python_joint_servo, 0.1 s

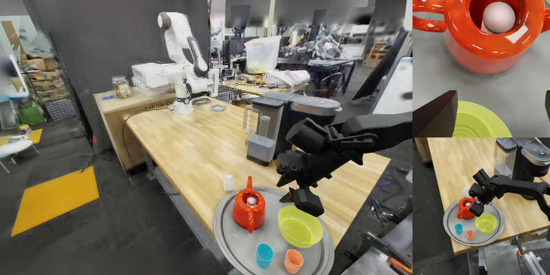R joints 40 115 87 -35 -1 -14, 371 315 140, 35 31 -89, 80 -60 10, 50. Camera 154 648 528, 79 -36 -50, -43 -90 -4
arm.servo_j([0.698, 1.999, 1.521, -0.607, -0.016, -0.248])
arm.gripper.move(0.050)

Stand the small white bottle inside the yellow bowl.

arm.servo_j([0.611, 2.144, 1.686, -0.502, -0.083, -0.168])
